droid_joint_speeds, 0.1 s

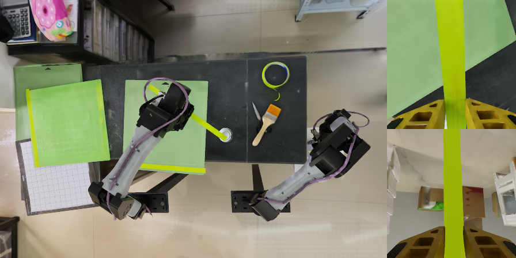R joints -48 157 84 -48 39 -49, 119 -513 -165, -73 -13 -67, 20 -98 -3, 16. L joints -33 114 99 -68 2 -87, 341 0 126, 10 -11 -99, 80 -58 14, 17. Camera 289 -211 1055, -1 20 -98, -6 -98 -20

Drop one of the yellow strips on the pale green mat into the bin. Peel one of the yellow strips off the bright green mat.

[0.00, 0.00, 0.00, 0.01, 0.00, -0.01, 0.86, 0.00, -0.01, -0.02, 0.00, 0.00, 0.00, 0.86]
